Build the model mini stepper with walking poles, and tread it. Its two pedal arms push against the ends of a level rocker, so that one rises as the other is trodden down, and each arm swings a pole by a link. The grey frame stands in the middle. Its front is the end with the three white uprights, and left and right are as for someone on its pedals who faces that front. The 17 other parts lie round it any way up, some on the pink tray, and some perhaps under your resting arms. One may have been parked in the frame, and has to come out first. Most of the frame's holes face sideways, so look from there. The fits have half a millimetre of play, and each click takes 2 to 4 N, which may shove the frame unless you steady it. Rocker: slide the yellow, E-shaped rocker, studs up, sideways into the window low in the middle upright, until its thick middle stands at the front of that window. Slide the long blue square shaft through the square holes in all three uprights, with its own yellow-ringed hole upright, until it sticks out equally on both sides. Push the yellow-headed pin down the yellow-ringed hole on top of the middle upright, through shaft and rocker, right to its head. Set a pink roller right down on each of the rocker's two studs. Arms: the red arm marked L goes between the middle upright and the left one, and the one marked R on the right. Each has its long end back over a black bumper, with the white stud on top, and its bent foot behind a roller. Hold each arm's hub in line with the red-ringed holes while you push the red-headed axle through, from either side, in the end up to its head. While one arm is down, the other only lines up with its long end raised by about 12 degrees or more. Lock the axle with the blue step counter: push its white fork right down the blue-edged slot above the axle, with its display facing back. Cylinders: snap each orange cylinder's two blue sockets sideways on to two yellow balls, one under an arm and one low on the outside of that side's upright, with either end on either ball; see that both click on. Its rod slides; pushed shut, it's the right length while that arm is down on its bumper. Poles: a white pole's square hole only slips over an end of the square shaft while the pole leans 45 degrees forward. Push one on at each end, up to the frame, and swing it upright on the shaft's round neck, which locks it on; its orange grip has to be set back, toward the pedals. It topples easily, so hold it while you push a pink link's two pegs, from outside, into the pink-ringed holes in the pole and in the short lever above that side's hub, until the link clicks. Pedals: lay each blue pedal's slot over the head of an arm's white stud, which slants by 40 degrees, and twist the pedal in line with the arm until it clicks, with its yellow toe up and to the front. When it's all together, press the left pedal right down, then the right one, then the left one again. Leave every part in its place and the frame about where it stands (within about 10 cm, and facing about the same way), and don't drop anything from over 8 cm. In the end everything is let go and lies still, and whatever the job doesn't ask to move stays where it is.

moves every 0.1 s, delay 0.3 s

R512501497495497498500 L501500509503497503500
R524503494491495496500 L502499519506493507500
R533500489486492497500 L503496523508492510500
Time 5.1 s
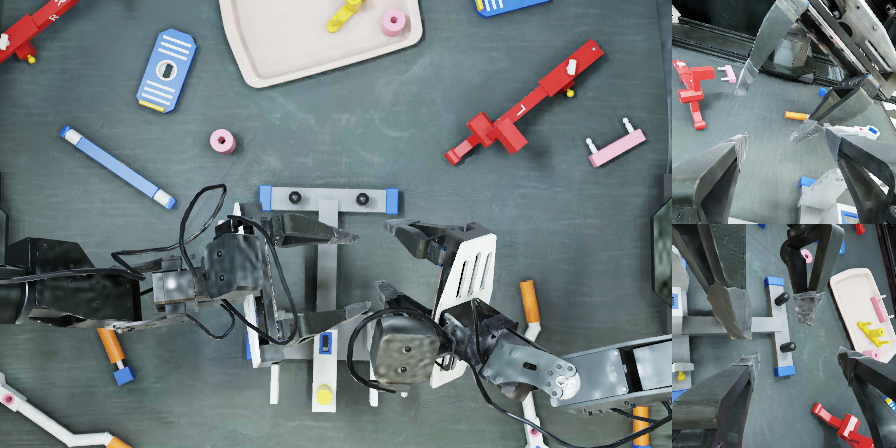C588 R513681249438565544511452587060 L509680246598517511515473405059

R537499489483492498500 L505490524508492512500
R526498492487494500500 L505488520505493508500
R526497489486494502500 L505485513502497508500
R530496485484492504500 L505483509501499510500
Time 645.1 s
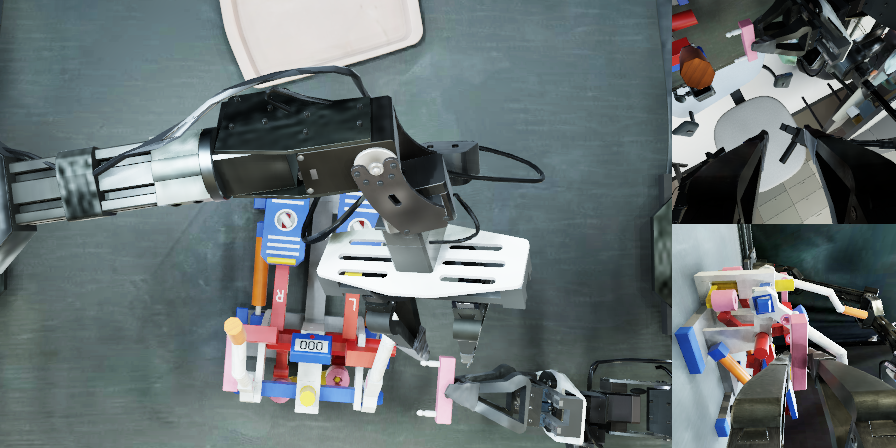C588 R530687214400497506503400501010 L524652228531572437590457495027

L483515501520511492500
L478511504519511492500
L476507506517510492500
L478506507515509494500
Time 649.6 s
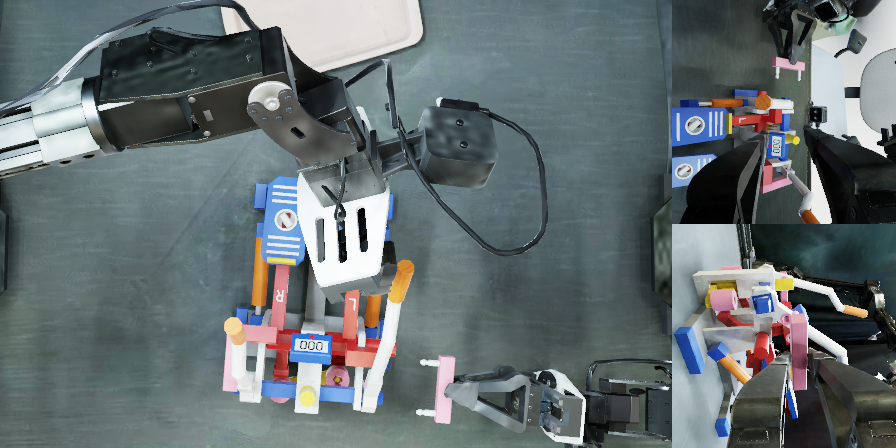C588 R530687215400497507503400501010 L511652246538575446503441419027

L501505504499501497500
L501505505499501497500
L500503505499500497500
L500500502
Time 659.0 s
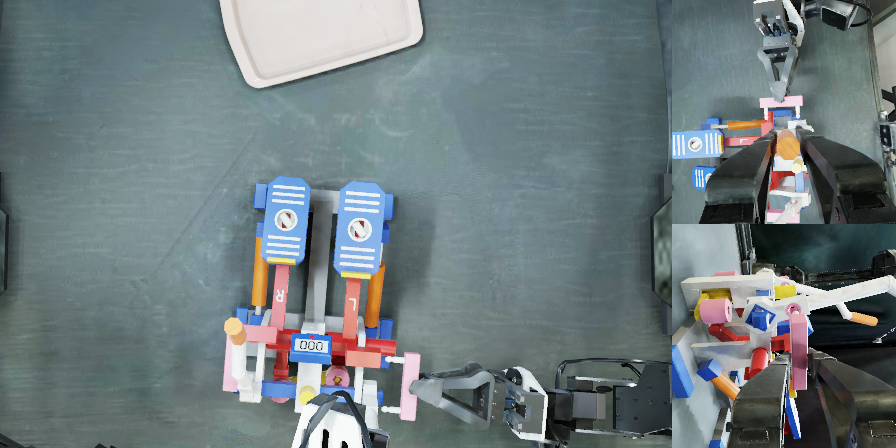C588 R521687215400498507502400501010 L512653210552585513493519402013

R495498501 L497499502
R494497500 L497499501
R494497501 L497499501
R493497501 L497499502
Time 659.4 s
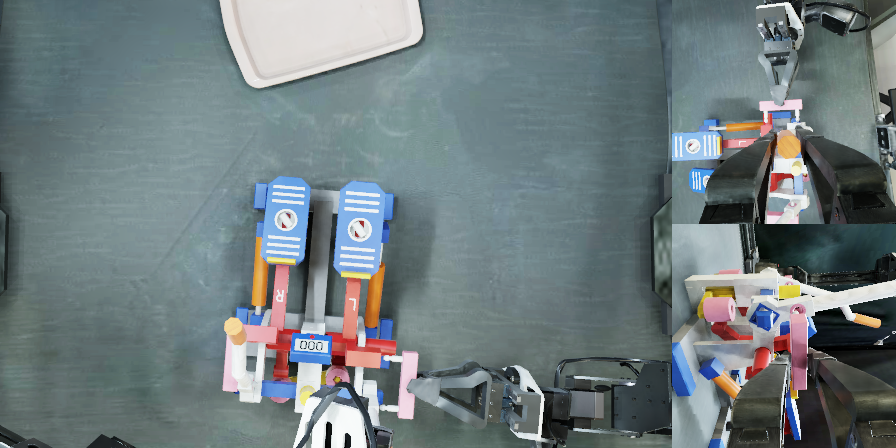C588 R520687216400500507500400500010 L513653211552585511494517402013

R494496501 L497500501
R495497501 L498500501
R496497501
R497497501
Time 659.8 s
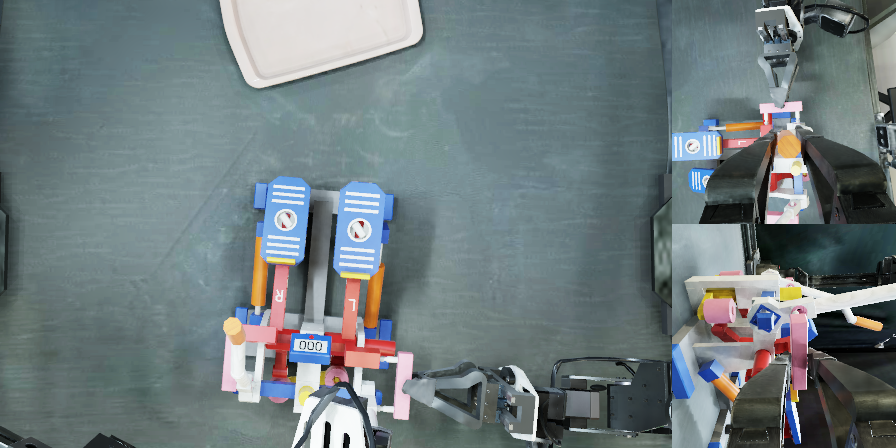C588 R519687215400500506500400499010 L513653211552585511493517402013

R497498503
R496497502
R497497502
R498497501
R499498502
R498497502
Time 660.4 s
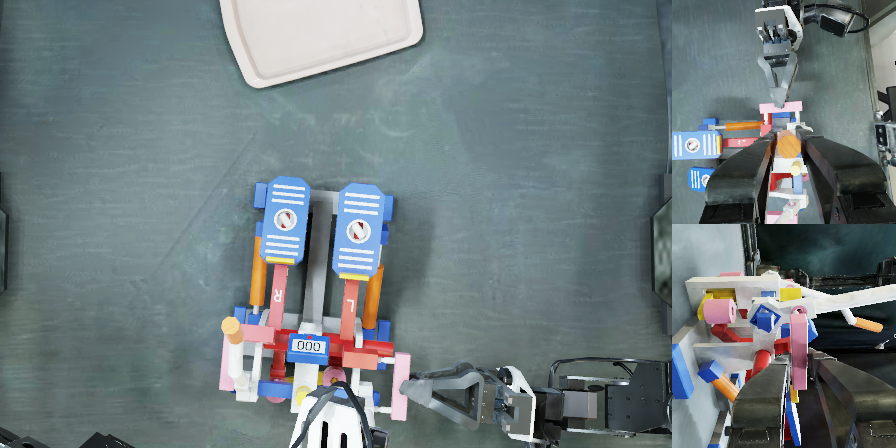C588 R519687215400500506500400499010 L512653211552585510493516402013

R499497502
R498497502
R499498501
R498497502
R498497502
R499497502
R499497502
R499497502
R499497502
R499498502
R499499502
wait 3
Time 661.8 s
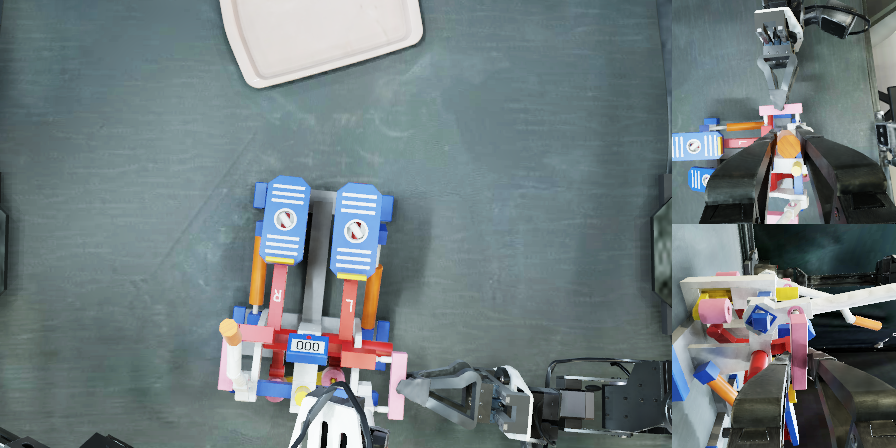C588 R518687216400499506501400500010 L512653211552585511493517402013

hold
hold
R501500499
hold
R501500499500501500490
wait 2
R500500499500501500490
hold
R500501499500502500490
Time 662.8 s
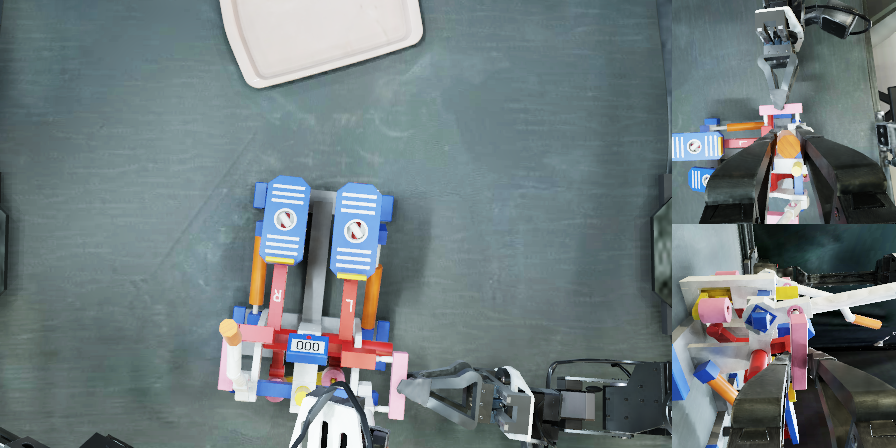C588 R518687216400499507501400500010 L512653211552585511493517402013

R499501499
R498500499
R497501499
R496501500
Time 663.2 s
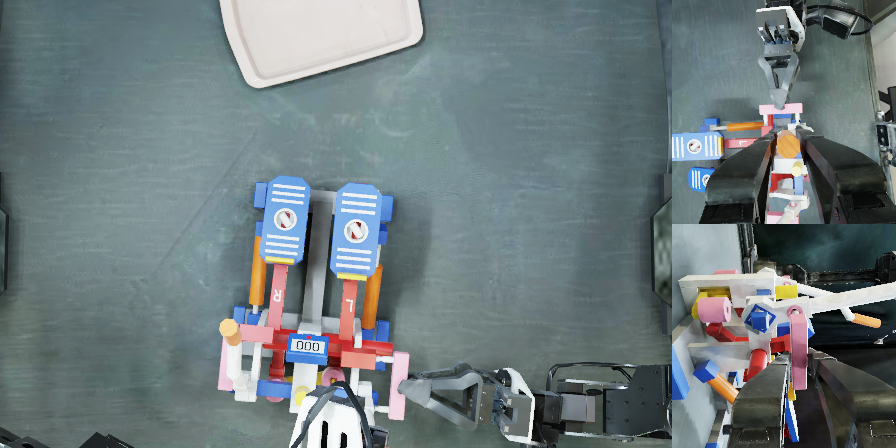C588 R518686216400499509501400500010 L512653211552585511493517402013

R495500500
R496501501
R497501501
R497500501
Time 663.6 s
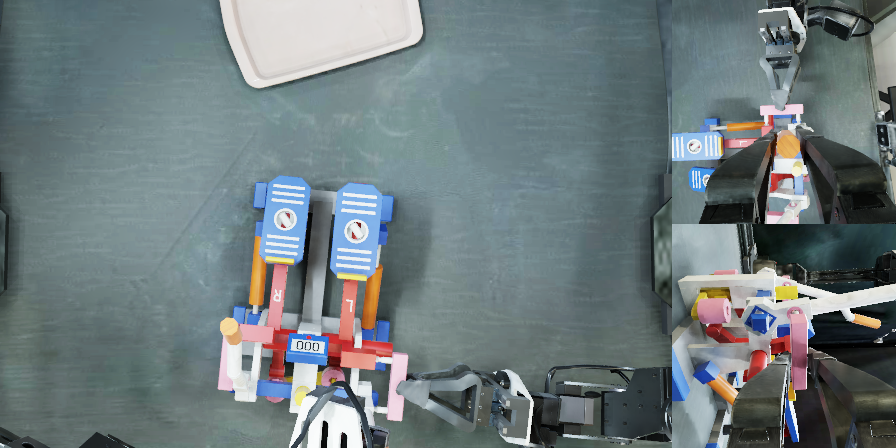C588 R518687215400499509501400500010 L512653211552585511493517402013

R497500501
R497500501
hold
hold
hold
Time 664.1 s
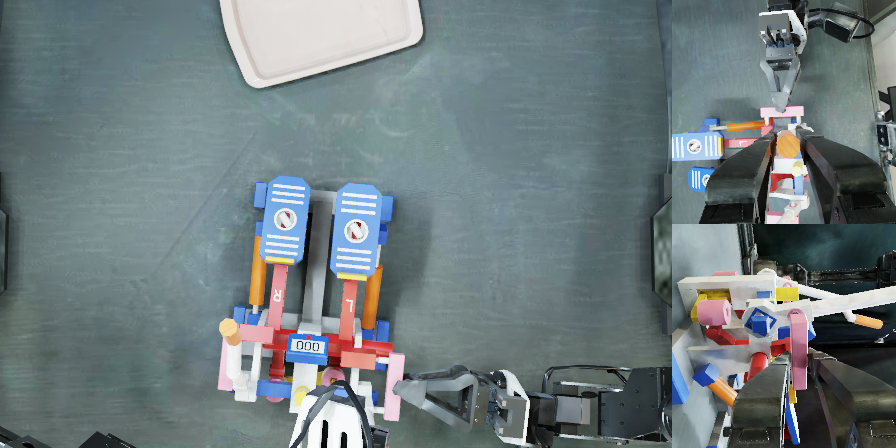C588 R517687215400499509501400500010 L512653211552585511493517402013

L499500499500500500514
L500500499500500500512
L500500499500500500509
hold
hold
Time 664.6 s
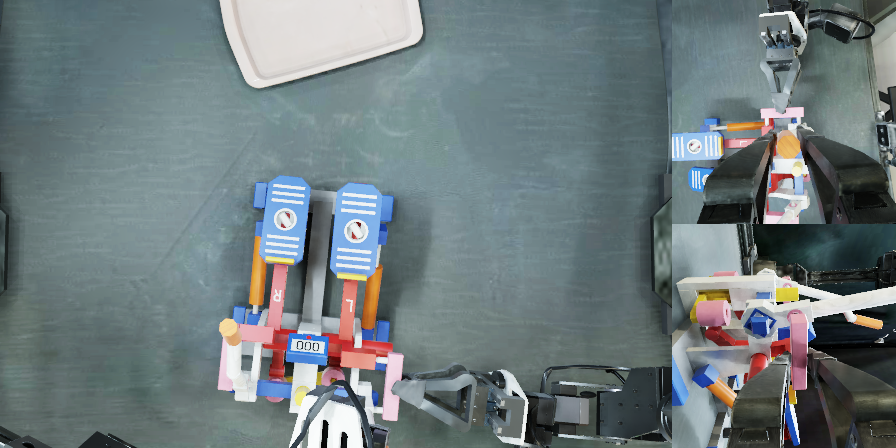C588 R517687215400499509501400500010 L512653211552585511493517402019

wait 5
L494491498
L487480496
L484475494
L483471492
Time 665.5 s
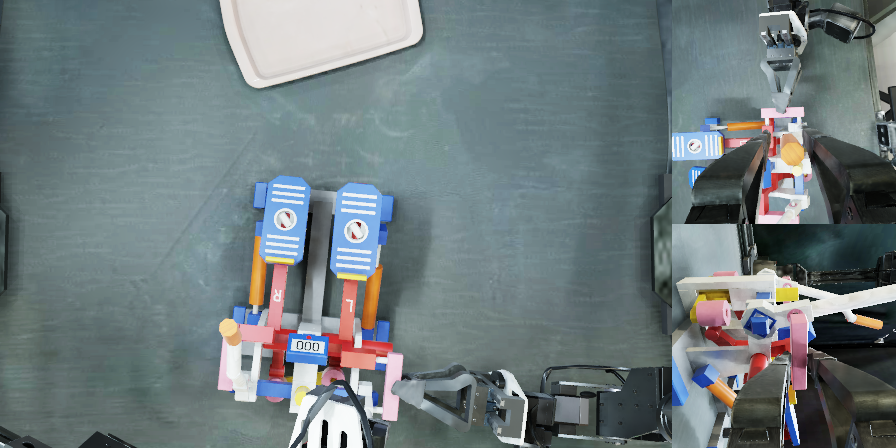C588 R516687215400499509501400500010 L512653211551585511493517402023

L485480488498504498500
L487488487497506498500
L488496484496508498500
L487503482495509498500
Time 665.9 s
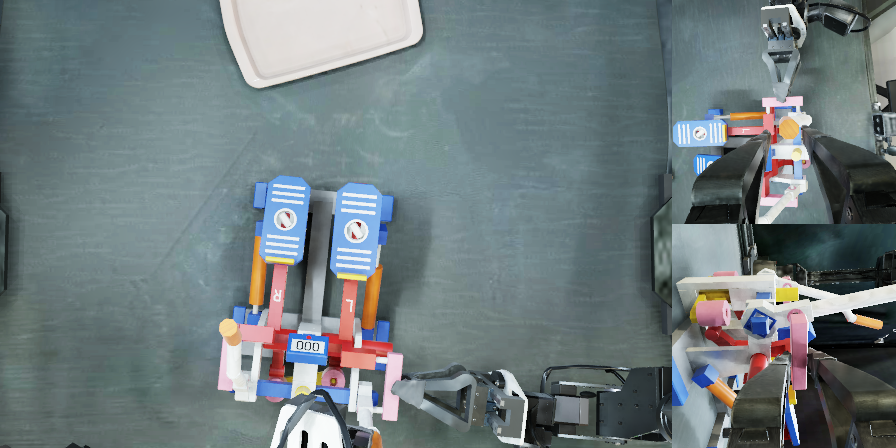C588 R516687215400499509501400500010 L508648210550586511493517402023

L483508477494511498500
L479510475492513498500
L473513471490514497500
L470514470489514497500
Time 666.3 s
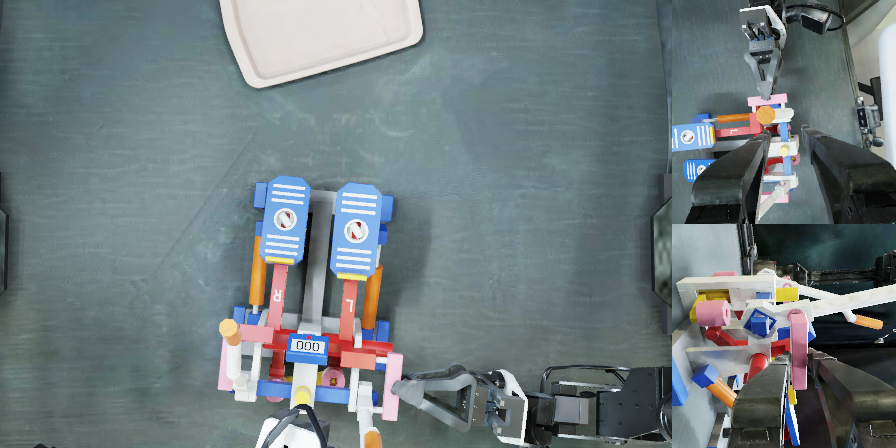C588 R516687215400499509501400500010 L505648206553585503486512402023

L472512473490512497500
L470515475490511498500
L467517476489511497500
L465518476488511497500
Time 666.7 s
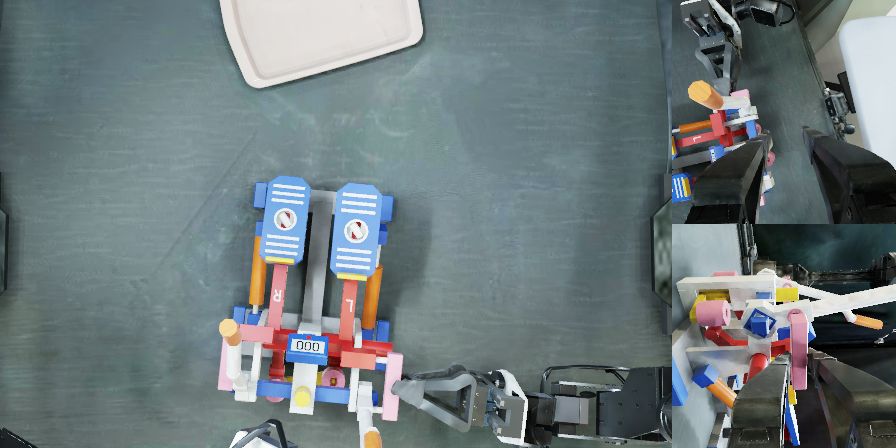C588 R516687215400499509501400500010 L497652197554583486472502404023

L467521476487509496496
L469525476487508496500
L471527476487507496500
L476530478486504494500
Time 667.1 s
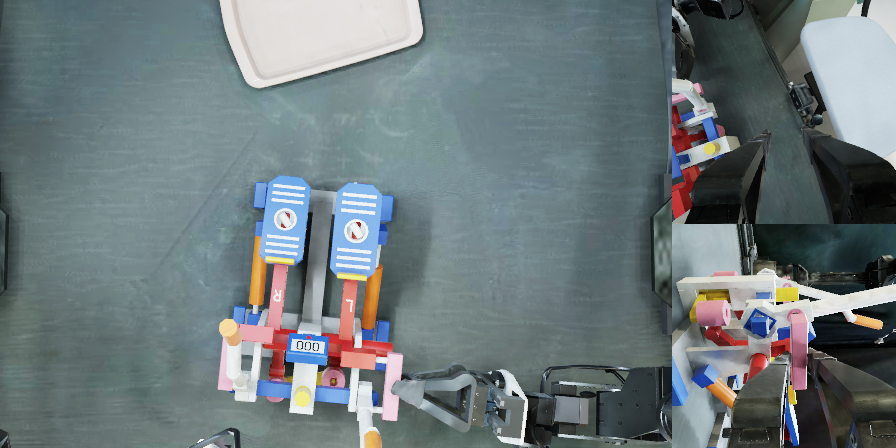C588 R516687215400499509501400500010 L487658190555577469460491409023

L480535479485501493500
L486532483487499494500
L488534495490495493500
L490539504491491492500
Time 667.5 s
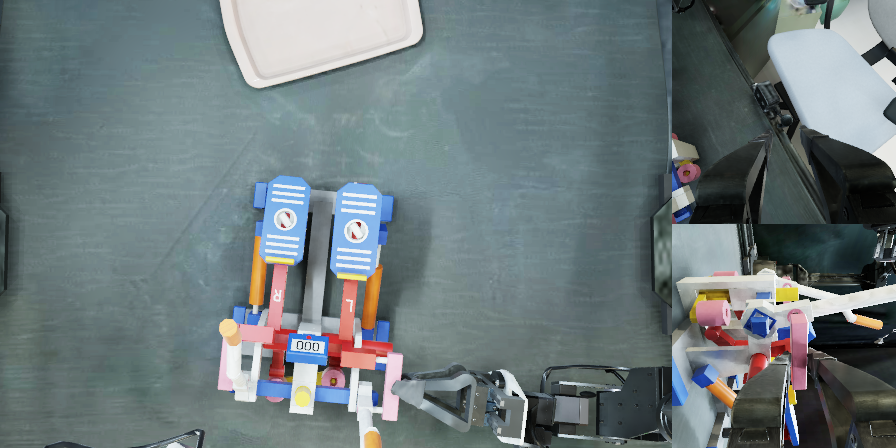C588 R516687215400499509501400500010 L479667183558567453454480414020

L491533506494492493500
L492531515497491493500
L492532525500488493500
L492531527501488494500
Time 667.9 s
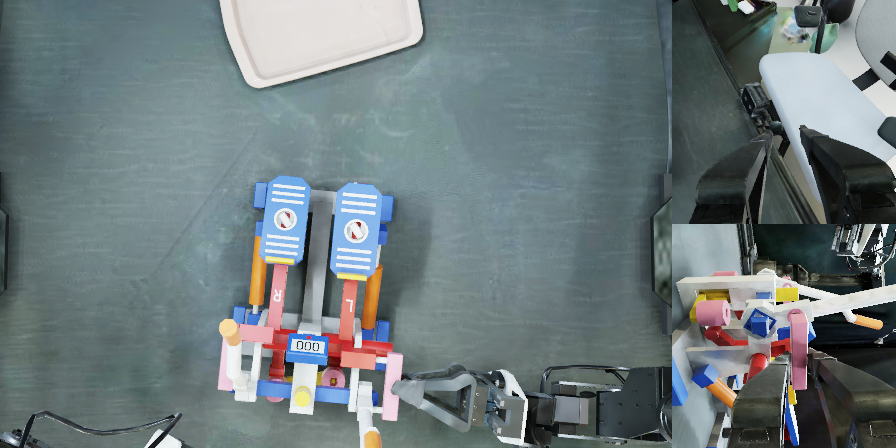C588 R516687215400499509501400500010 L476677181567554449457473414020

L491528531503488494500
L490527536505488494500
L489525537507489494500
L489522539508489494500
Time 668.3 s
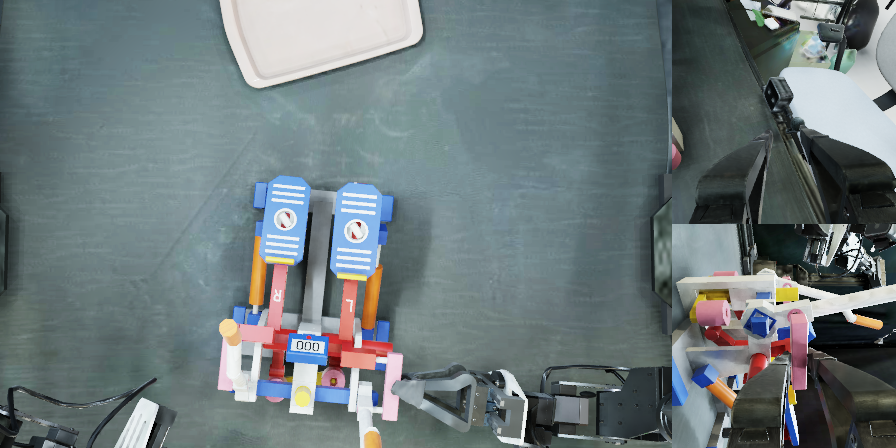C588 R516687215400499509501400500010 L474685188579545458466475409020

L488520541509489494500
L489516532508491495500
L489514528508493496500
L488513529509493497500
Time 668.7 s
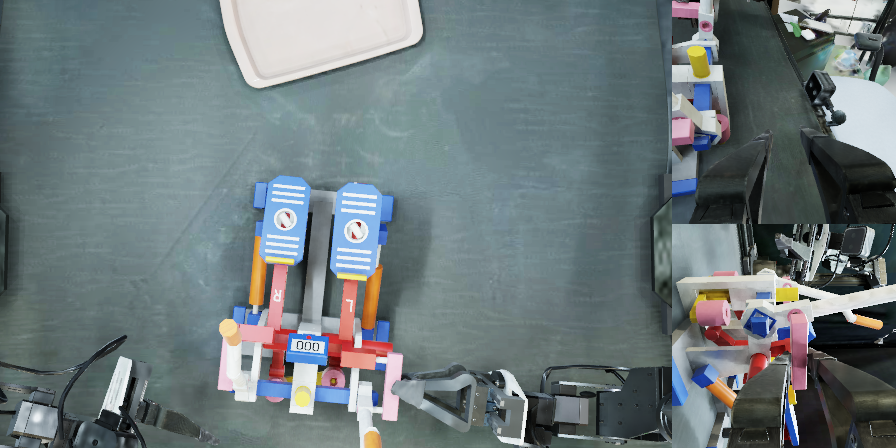C588 R516687215400499509501400500010 L472690201588539472477483404020

L489512528509494497500
L490511524508495498500
L492510518506497499500
L495508513505498500500
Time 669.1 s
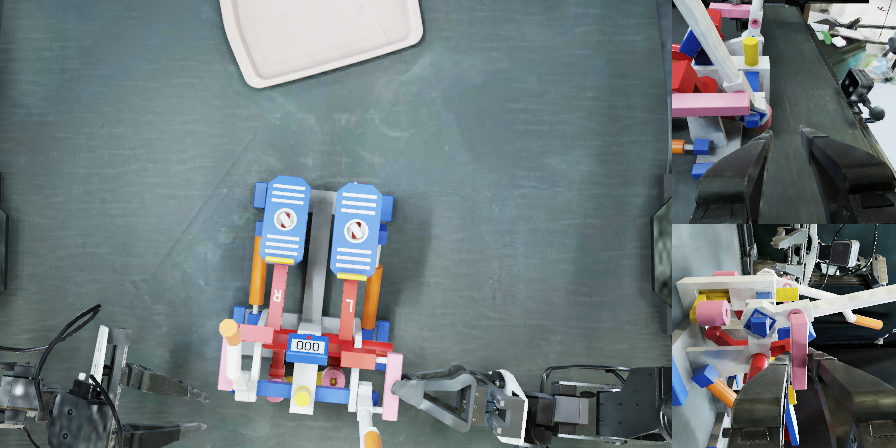C588 R516687215400499509501400500010 L469691211592535484486491401020

L499508509504499501500
L503509506504500501500
L506509505503499501500
L508507503
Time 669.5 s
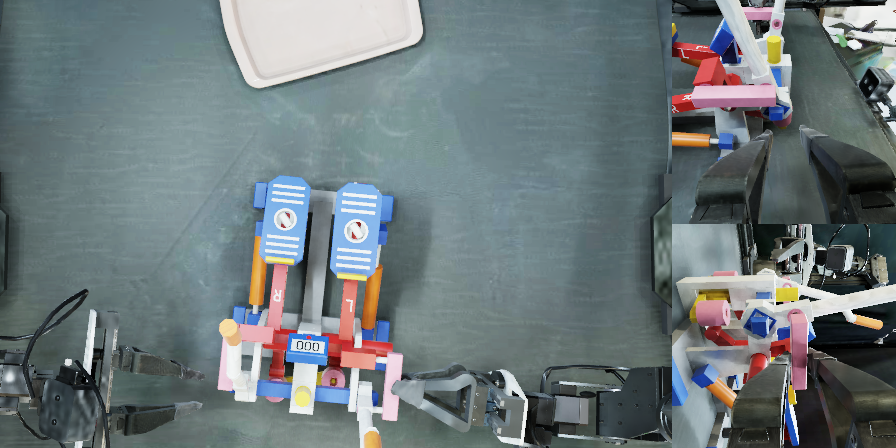C588 R516687215400499509501400500010 L468692215594532489490495401020

L508505502
L508505502
L505506502
L504506502
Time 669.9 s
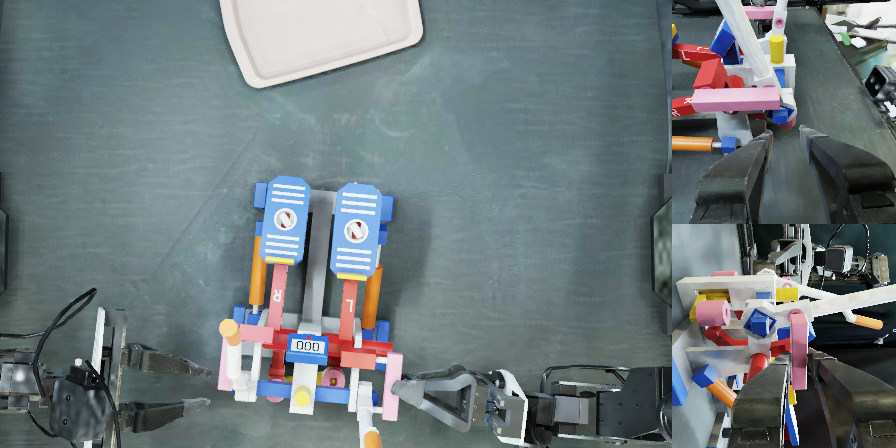C588 R516687215400499509501400500010 L470693216594532490490497401020

L506505502
L506505502
L503506503
L500506502
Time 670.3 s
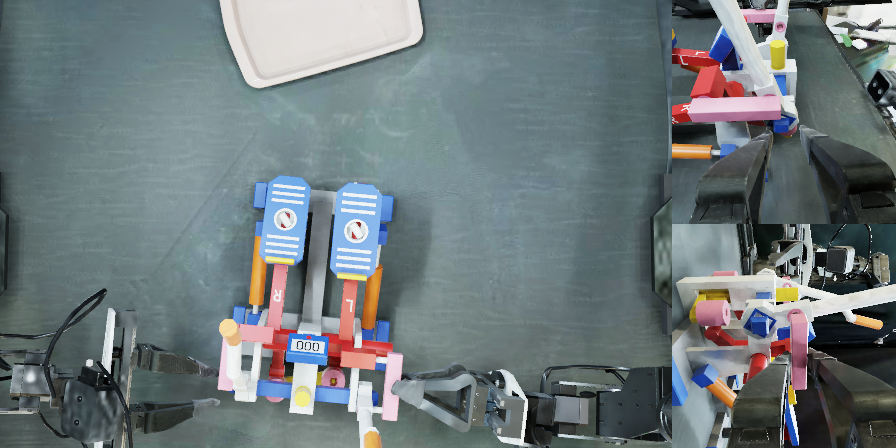C588 R516687215400499509501400500010 L473693215594532490490497401020

L499506502
L499506502
L499506502
L499504502
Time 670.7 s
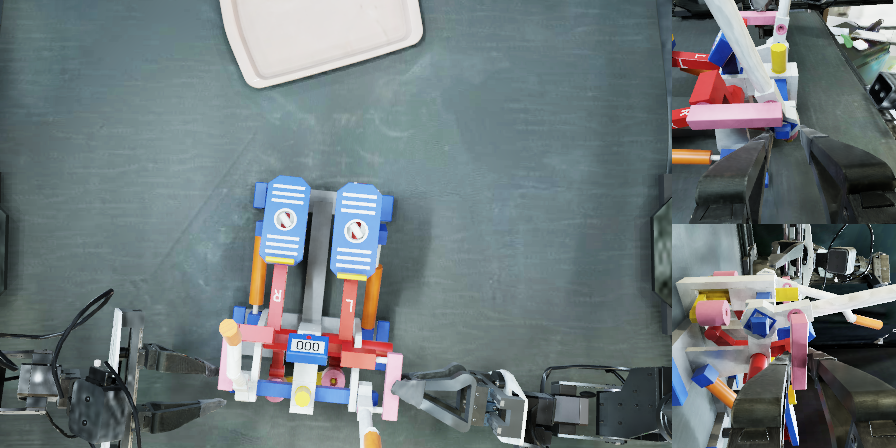C588 R516687215400499509501400500010 L474693215594532490490497401020

L499502501
hold
hold
hold
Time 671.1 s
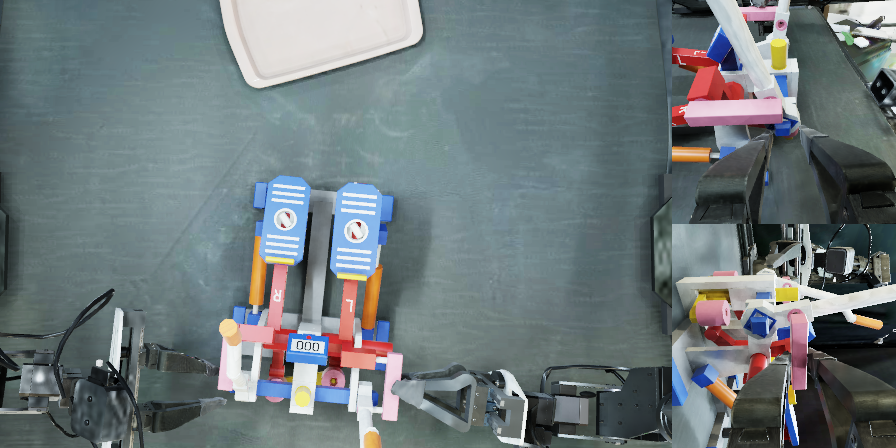C588 R516687215400499509501400500010 L474694216594533490491498400020

L499501502
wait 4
L499502501
hold
hold
L500501500501500501480
L500500500500500500480
L500500500500500500492
hold
hold
hold
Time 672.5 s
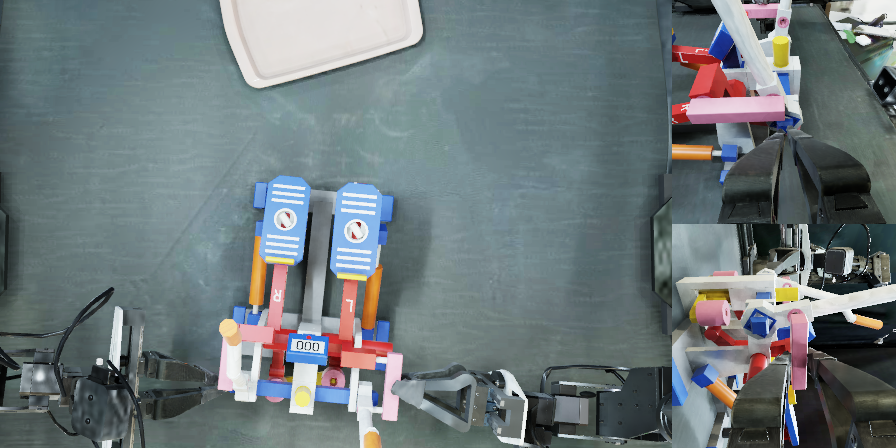C588 R516687215400499509501400500010 L474694216594534491491498400000

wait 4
R498500501
R495500502501500499490
R492500502
R491500503
R491500503
R491500504
R494499504
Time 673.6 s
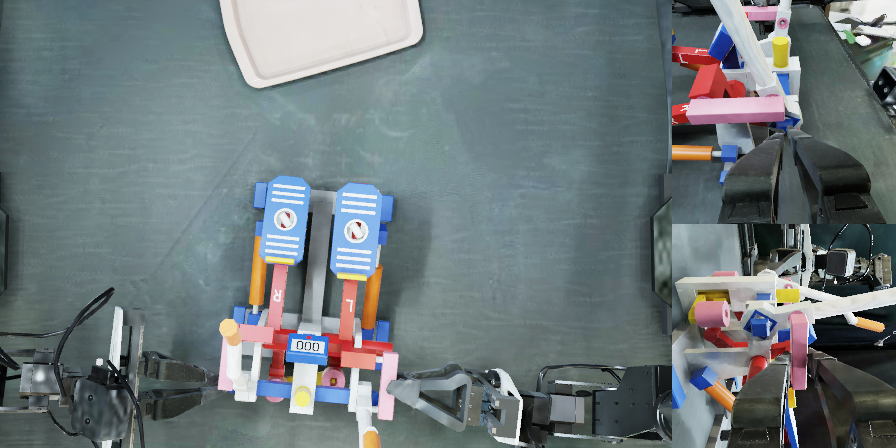C588 R515687215400500509500400499010 L474694216594534491491498400000

R496499504
R497499504
R497499503
R497499504
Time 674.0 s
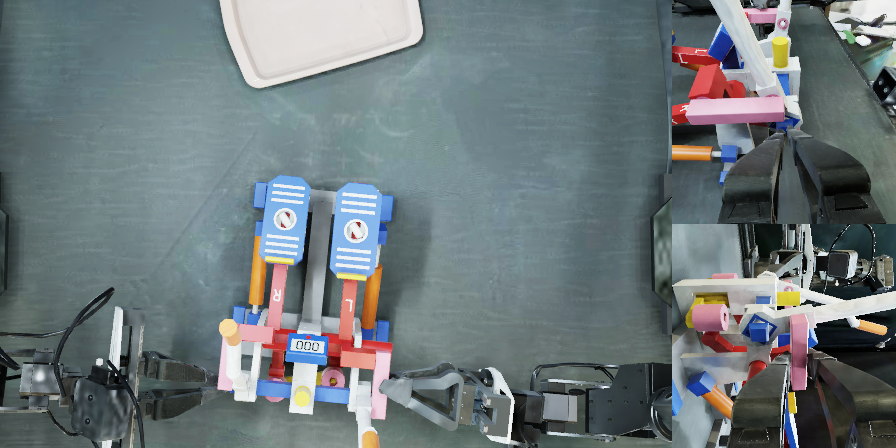C588 R513687216400500508500400499010 L474694216594534491491498400000

R497500504
R497499504
R497499503
R497499504
R497499504
R497499503
R498500503
R498499503
R498499503
R498500503
R498500503
R497499503
R498499503
R498499503
R499500502 L493500501
R500500501500500499490 L485500501
R500501501500500499514 L482500501
R500500500500500500507 L481501499
L487502500
R502501494 L493501499
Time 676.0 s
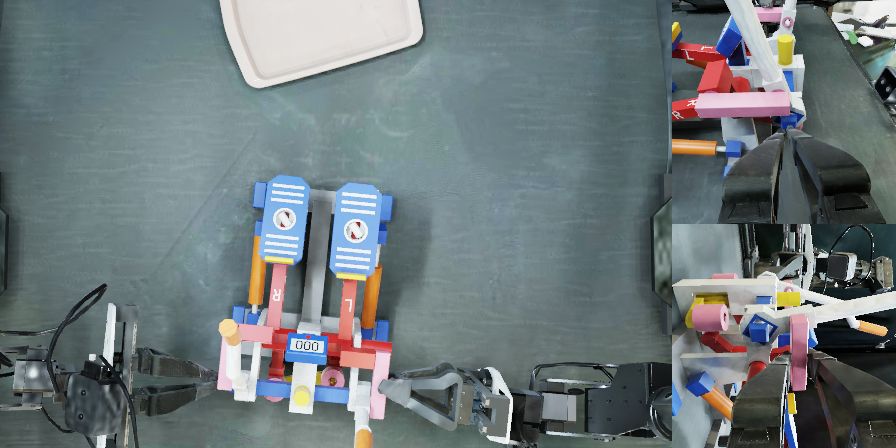C588 R513687216400500508500400499011 L472694217594533492492497400000

R503502490 L496501499
R503502490500497499500 L497501498
R511503491 L497502498
R518502491 L497502498
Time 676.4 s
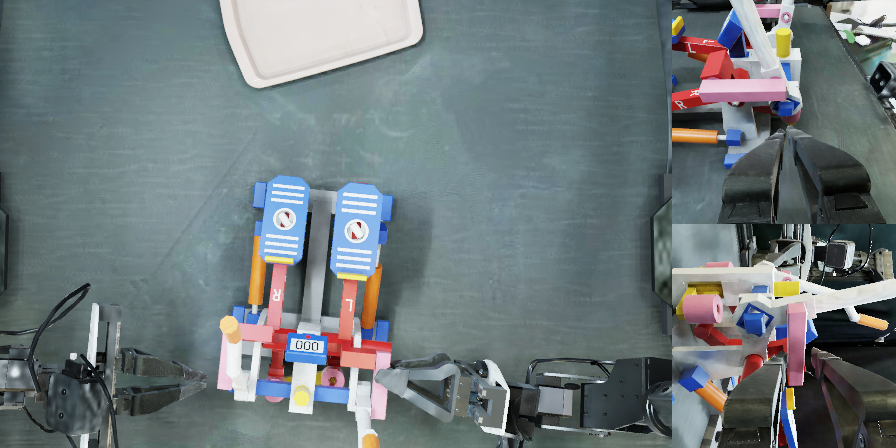C588 R512686218401500511500400499017 L469694217594533491492497400000

R520501494 L498501499
R518502496 L499502500
R515501498
R513501499
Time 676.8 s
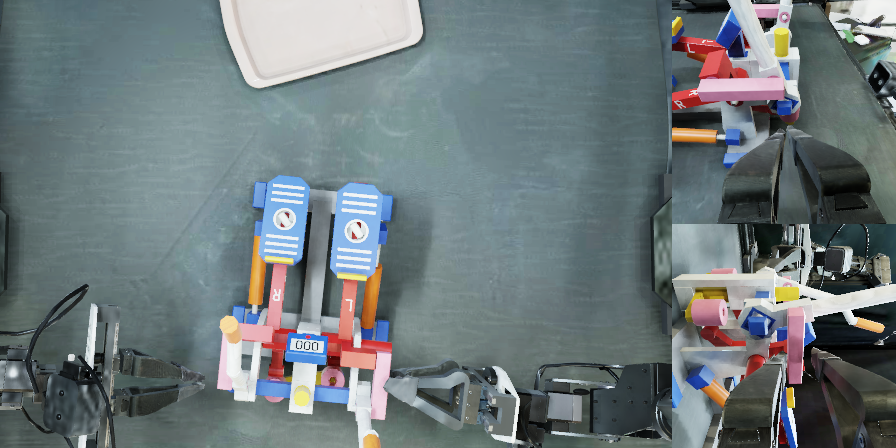C588 R515686216400500509500400498017 L468694217594533491491497400000

R512501499
R512501499
R511501499
R511502499
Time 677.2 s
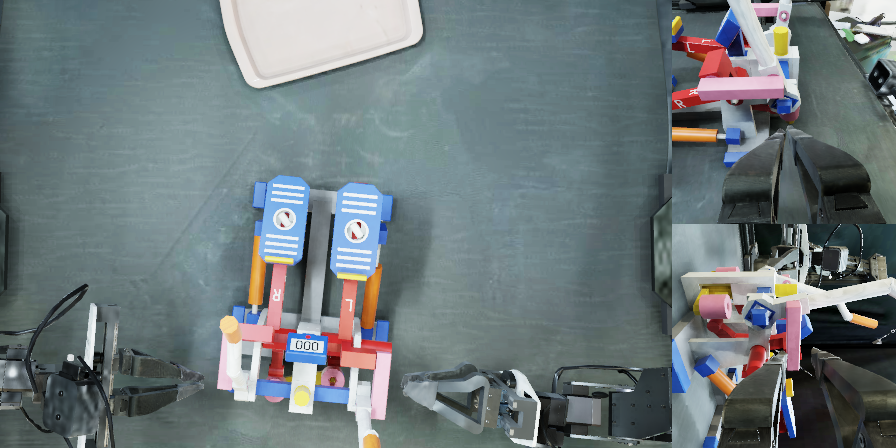C588 R520686215400500509500400498017 L468694217594533491491498400000

R507502500
R505502499
R503501500
R503502500
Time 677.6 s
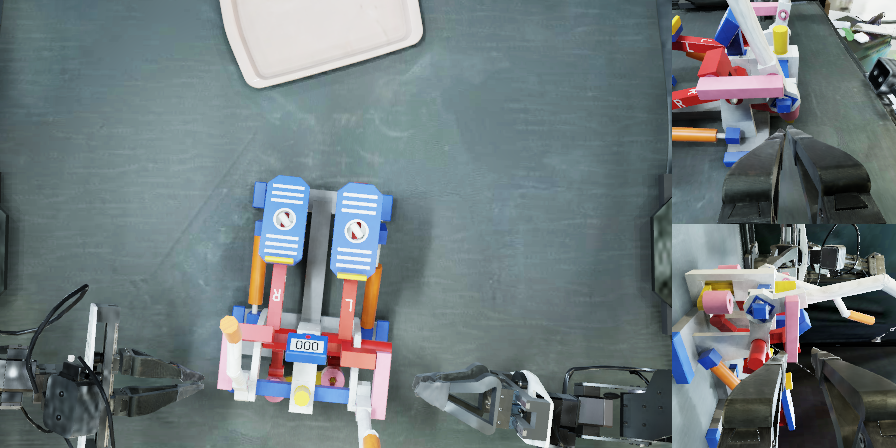C588 R522686215400500509500400499017 L468694217594534491491498400000

R503502501
R503502500
R502501500
hold
hold
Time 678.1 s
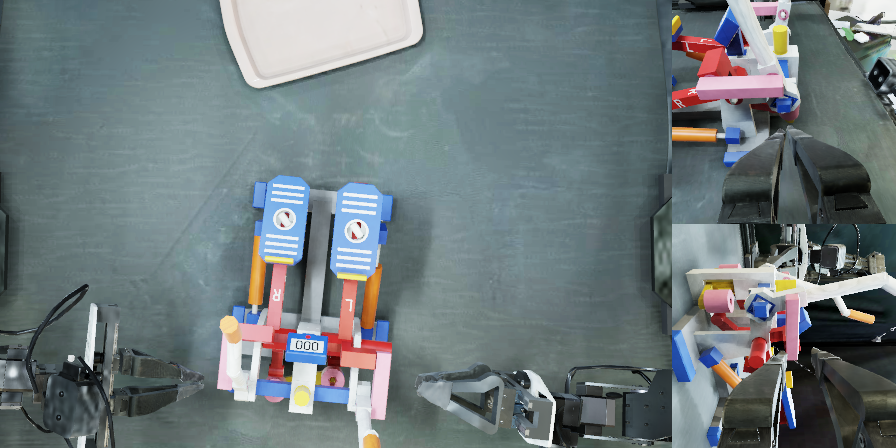C588 R523686215400500509500400499017 L468694217594534491491498400000

hold
R499496509499505500500 L490488501
R497491518498510501500 L481476502501499499500
R497492518498510501500 L481476500
R496489525497513501500 L483478494492501502500
R495485532496517501500 L486479489486503506500
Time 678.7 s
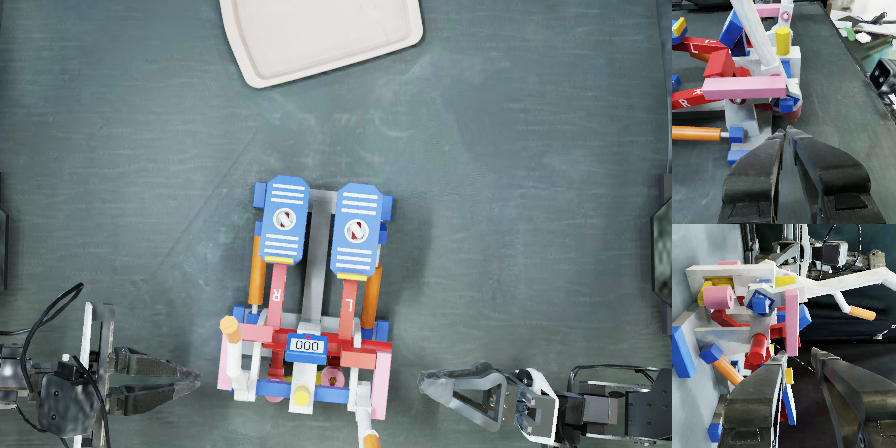C588 R523686217401500512500400500017 L466692217594533492492499400000

R497484538495520501500 L497480482481504507500
R499485539494522501500 L507481478479505508500
R502486539492522500500 L516479479478504508500
R504487538491522499500 L521475482478503508500
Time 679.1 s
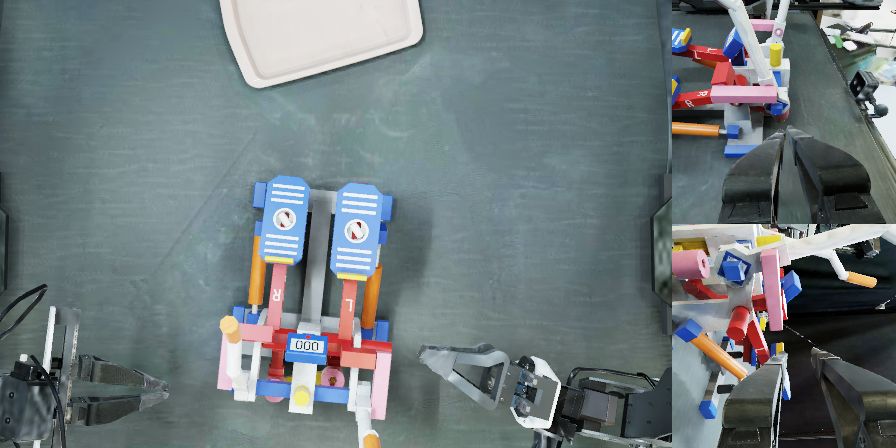C588 R523682226404500527501400504017 L460684215593535486490489401000

R506490537490521498500 L522473487479503509500
R508490535490521499500 L522471491481502510500
R511493532489520498500 L522469503483500511500
R512494530488520498500 L521468510484499513500
